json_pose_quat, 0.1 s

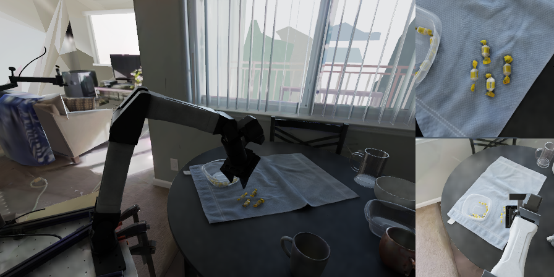R 427 -65 150, 48 16 -86, 28 -96 -2, 49. Camera 7 -527 587, 50 77 -40, 84 -54 0
{"arm": {"position": [0.427, -0.065, 0.150], "rotation": [0.046, -0.956, -0.132, -0.260], "gripper": 0.049}}

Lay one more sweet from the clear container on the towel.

{"arm": {"position": [0.430, -0.066, 0.152], "rotation": [0.043, -0.954, -0.132, -0.264]}}
